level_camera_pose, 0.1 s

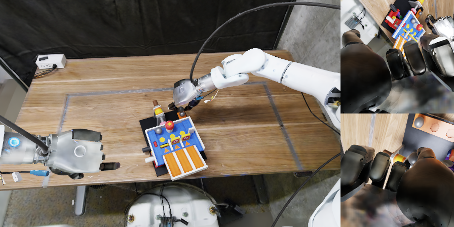R 45 732 512, 0 98 21, 99 3 -13, 25, tips -17 -148 238, -17 -183 240, 3 -143 142, 23 -147 143, 40 -148 124. L -189 531 192, -10 96 28, 94 -1 34, 71, tips -52 128 234, -53 211 234, -19 151 138, 1 153 133, 18 163 120. Camera 875, 0 83 55, 100 0 0
R511683378500598521599503487025t500500500i500500500m500500500r500500500l500500500 L453633298490596528594499534071t500500500i500500500m500500500r500500500l500500500

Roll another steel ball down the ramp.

R507668376495598520599507492000 L453633298490596528594499534073
